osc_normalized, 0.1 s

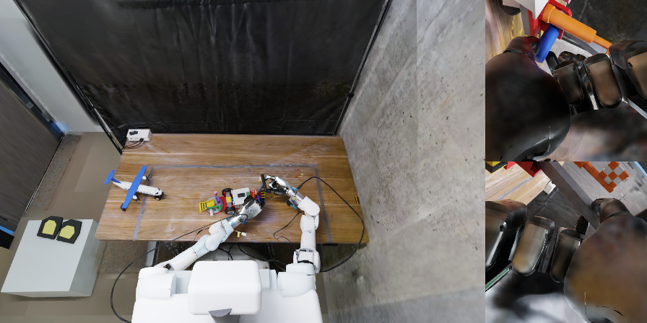R 537 -166 164, -12 99 -9, -99 -12 0, 11, tips -24 -151 235, -24 -170 237, -7 -144 142, 13 -146 138, 32 -150 128. L 488 -152 78, 75 -31 -59, 33 -59 74, 12, tips -28 159 228, -32 181 230, -12 152 144, 5 158 133, 24 162 123. Camera -106 -29 1373, 55 -2 -83, -2 -100 2

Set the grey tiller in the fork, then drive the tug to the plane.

[0.000, 0.001, -0.005, 0.000, 0.000, 0.000, 1.00, 0.000, 0.000, 0.000, 0.000, 0.000, 0.000, 0.000, 0.000, 0.000, 0.000, 0.000, 0.000, 0.000, 0.000, 0.000, 0.000, 0.000, 0.000, -0.009, 0.000, 0.003, 1.00, 0.000, 0.000, 0.000, 0.000, 0.000, 0.000, 0.000, 0.000, 0.000, 0.000, 0.000, 0.000, 0.000, 0.000, 0.000]
